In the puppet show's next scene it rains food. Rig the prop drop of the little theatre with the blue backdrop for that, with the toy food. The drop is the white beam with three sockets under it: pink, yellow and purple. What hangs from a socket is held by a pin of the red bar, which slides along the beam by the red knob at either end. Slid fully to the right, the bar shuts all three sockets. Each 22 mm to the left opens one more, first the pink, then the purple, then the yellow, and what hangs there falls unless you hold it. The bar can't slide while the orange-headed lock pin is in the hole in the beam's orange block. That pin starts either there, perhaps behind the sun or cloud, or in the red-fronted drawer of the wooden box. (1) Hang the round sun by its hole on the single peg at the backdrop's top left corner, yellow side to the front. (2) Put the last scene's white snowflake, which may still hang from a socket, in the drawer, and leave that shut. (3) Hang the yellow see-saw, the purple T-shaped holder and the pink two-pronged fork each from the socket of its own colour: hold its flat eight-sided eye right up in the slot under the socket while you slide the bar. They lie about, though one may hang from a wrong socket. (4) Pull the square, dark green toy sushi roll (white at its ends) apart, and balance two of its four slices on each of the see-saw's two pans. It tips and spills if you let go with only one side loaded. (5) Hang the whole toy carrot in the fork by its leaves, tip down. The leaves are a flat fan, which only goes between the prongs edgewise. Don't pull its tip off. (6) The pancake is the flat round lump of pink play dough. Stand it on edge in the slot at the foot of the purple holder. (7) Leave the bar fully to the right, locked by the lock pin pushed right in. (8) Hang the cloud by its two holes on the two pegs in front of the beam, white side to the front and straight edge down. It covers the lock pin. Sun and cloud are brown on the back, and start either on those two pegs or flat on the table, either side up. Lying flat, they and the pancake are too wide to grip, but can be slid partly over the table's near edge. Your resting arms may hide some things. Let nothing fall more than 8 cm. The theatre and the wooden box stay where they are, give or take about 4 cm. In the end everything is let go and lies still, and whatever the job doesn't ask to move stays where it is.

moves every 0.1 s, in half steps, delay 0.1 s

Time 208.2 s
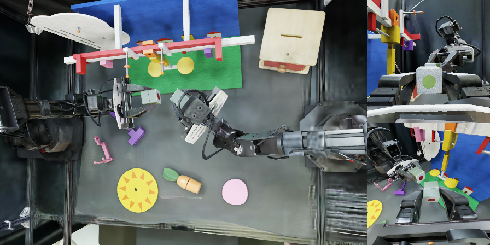C575 R452670276426535557561501579038 L437671275594468510490500599036

R500508531498508500490 L497504525500478500490
R499508529500508498490 L498506521500482500490
R499506525500508500490 L499506516500486500490
R498506521500506500490 L501502514500488500490
R499506518498504498490 L500500512500490500490
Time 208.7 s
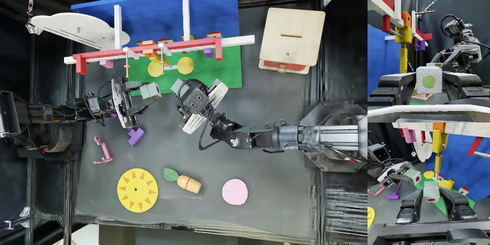C575 R452670282429535562566501575038 L436672280592468524475500597036

R499504518498504500490 L502498512500490500490
R499506516498506500490 L504498511500490500490
R500506510 L506494509502494498490
R503504506 L507490505
R502504502 L505492505
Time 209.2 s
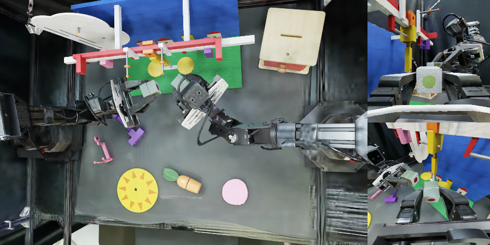C575 R452671285431535563568501574038 L436673282591469529470500595036

R502504502 L505490505
R502504502 L505490505
R502504502 L505492503
R502504502 L503492506
R502504502 L503492506
R502504502 L503492504
R502504502 L504494501
R502504500 L502494502
R502504500 L503494504
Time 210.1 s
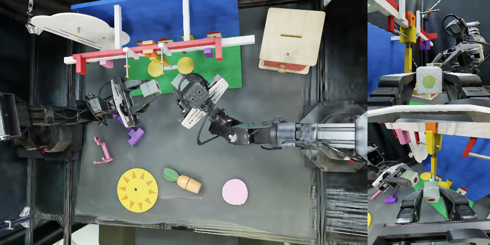C575 R453670285431535564568502573038 L436672282590468529470500595036

R502504500 L501496504
R502504500 L501496504
R502504500 L500496502
L500496502
L500496502
L502496502
L502496502
L500496502
L500496502
L500496502
R502506510502498498490 L505494515500502498490
R502512520 L507492527
R502516532504496499490 L506494542500504498490
R503516538 L503498548
R500506541 L501500549
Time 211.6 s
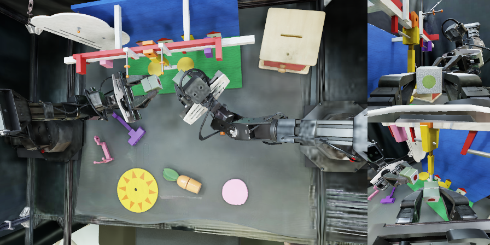C575 R453673289431535563568501574038 L437671286591467527471499596036

R495502540 L501502547
R495498527 L502504530
R490492524503498504490 L501504526
R488486523 L501506524
R486484523 L499504529
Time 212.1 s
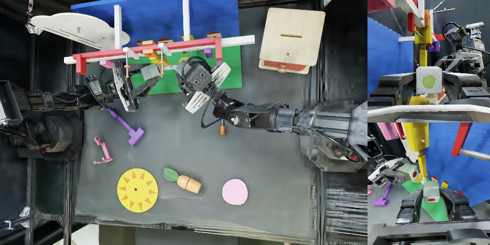C575 R454674296430534563567500574038 L437671293591467526472499596036

R488484521 L499504527
R489486516 L500504520
R491488516 L499504518
R491488518 L500504520
R492488514 L499502518
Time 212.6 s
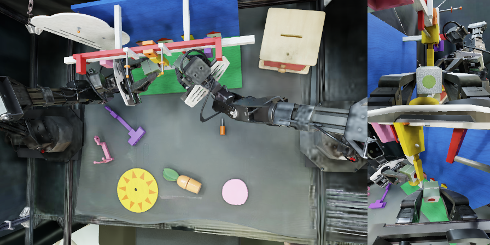C575 R453674300430534563567500574038 L437671297591467526472499596036

R491484508501500504490 L498506511
R493482503 L495508505498502502490
R492482502 L496506503
R492482502 L497506505
R492482502 L496504503
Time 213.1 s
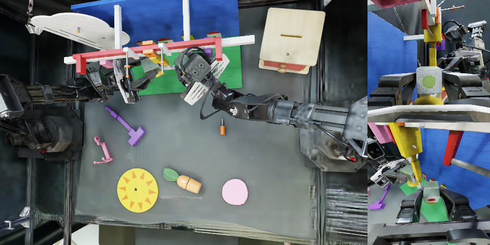C575 R453674301430534563567500574038 L437671298591467525473499596036

R492484502 L496504503
R492482502 L496504503
R492484502 L496504503
R492482502 L496504503
R494484501 L496504503
R494484501 L496504503
R494484501 L496504503
R492482502 L496504503
R494484501 L497504505
R494484501 L496504503
R496486501 L496504503
R496486501 L496504503
R494488501 L496504503
R496488501 L496504503
R496488501 L496504503
R496488501 L498504502
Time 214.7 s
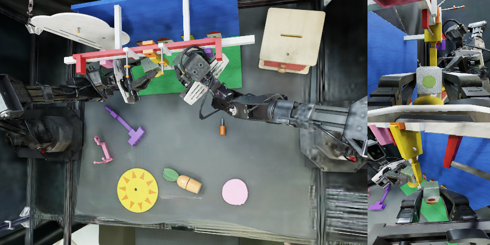C575 R453673301430534563567500574038 L437671298591468525473499596036

R496488501
R496488501
R496490501
R496494501
R498496500
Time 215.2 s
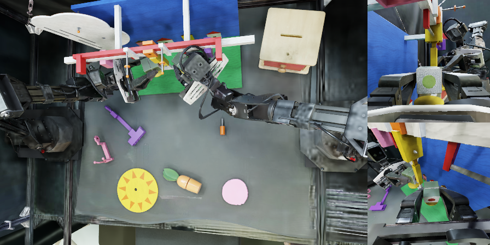C575 R452672301430533563567501574038 L437672299591468526473500596036

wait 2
R500506500 L498506500
R500514502 L498510500
R502524502 L498516498
R505536503502500498490 L500516500502498500490
R507538503 L500518500
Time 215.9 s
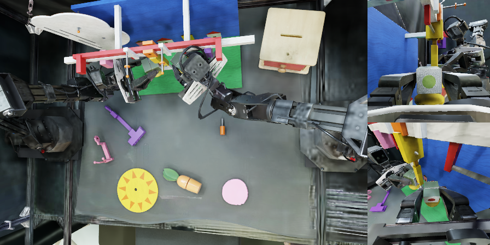C575 R452672301429531563567501575037 L437674299591468526473500596036

R507536503 L500518500
R507528503 L502516498
R509522502 L502514500
R508514500 L502506500
R508510500 L504506499
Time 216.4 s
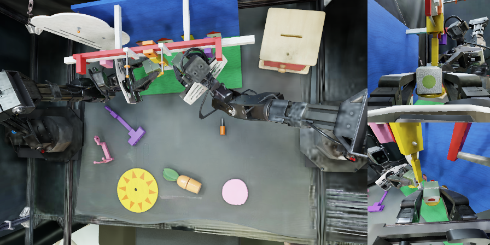C575 R451675301429530563566500575037 L436677299591467526472500596036

R508510500 L504498499
R508510500 L504494499
R506510501 L504494499
R506510501 L504494499
R506510499 L504496499
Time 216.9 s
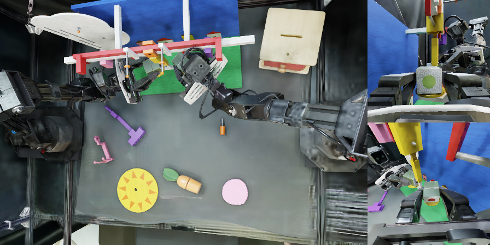C575 R452675301429531563567500575037 L436677299591468526472500596036

R506510499 L502496500
R506510499 L502496500
R506510499 L502496500
R506510499 L502496500
R504508499 L502496500
R504506499 L502496500
R502504500 L502496500
R502504500
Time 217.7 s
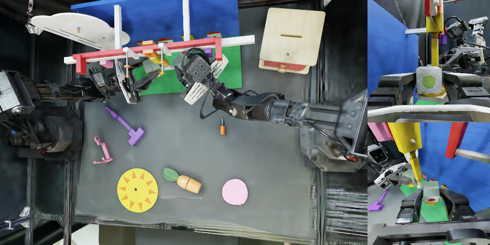C575 R452676301429531563567500575037 L436677299591468526472500596036

R502506500
R502506500
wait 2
R500504500
R500504500
hold
R500502500500498500514 L500500500502500498517
R500502500500498500511 L500500500502500498517
R500502502500500500509 L500500500502500500515
hold
L502504498
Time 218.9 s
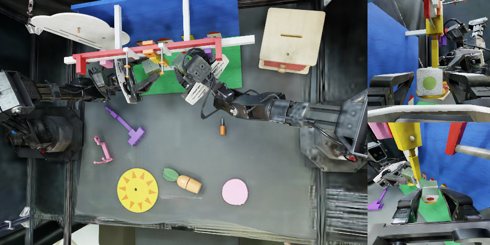C575 R452676301429532563566500575047 L436676299591467526472499596051

hold
hold
hold
hold
R511496492 L487500494
R525498481 L474496491
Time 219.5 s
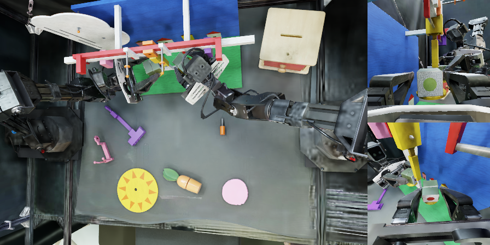C575 R453677302429532563567500575047 L436676299591467526472498596051

R533492471500500500500 L460492485
R534486463 L452484483
R523488471 L464486491
R519488474 L468490490
R520492478 L468492492
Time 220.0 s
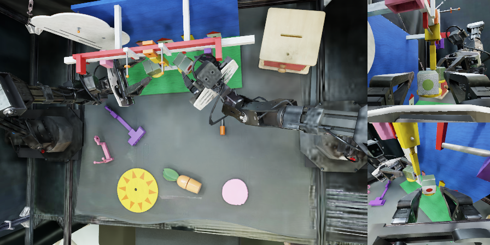C575 R459675297430532564567500574047 L430674296591467526472498596051

R520490476 L466492492
R514494479 L472494493
R513494481 L477496494
R511498482 L478496492
R511496484 L477496494
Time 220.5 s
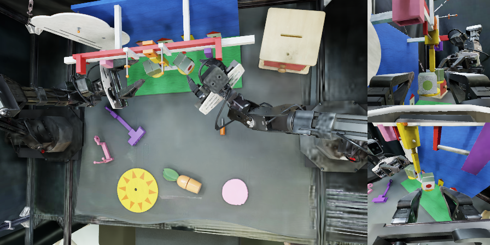C575 R463673294430532564568501574047 L425673294591467526472498596051

R508498486 L483498497
R500494490 L490498500
R495492493 L492498500
R493492493 L492500500
R490492492 L494502501
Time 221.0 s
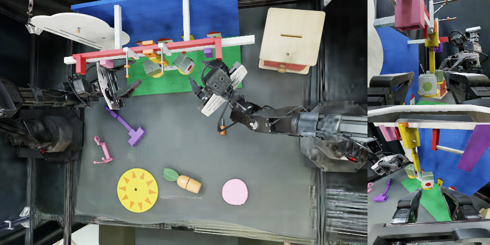C575 R464673293430532564568500574047 L424672294591467526472498596051

R491492494 L494502501
R490492492 L494502501
R490492492 L494502499
R490492492 L494502501
R490492492 L494502501
R490492492 L494502499
R493494495 L494502501
